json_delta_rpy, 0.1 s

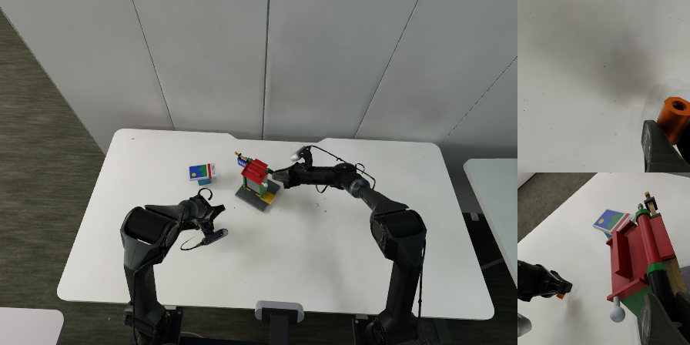R 449 -13 181, 24 85 -46, 74 -47 -48, 14. L 332 239 32, 22 13 -97, -52 86 0, 16. Camera -80 48 1042, 53 0 -85, 4 -100 3

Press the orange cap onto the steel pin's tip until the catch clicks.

{"right": {"grip": 0.00}, "left": {"position": {"x": 0.3, "y": 0.3, "z": -0.2}, "grip": 0.00}}
